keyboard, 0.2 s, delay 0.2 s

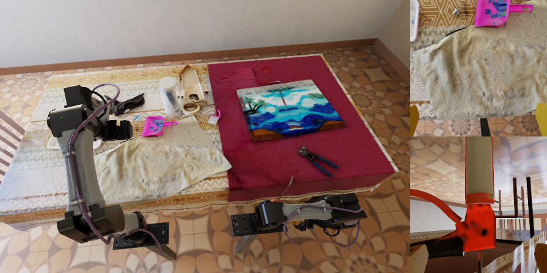R 440 1176 304, -72 57 39, -47 1 -88, 85. L -332 593 425, -2 88 47, 100 -2 8, 93. Camera 912, -2 82 57, 100 3 0

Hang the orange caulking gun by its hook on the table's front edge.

R> r1
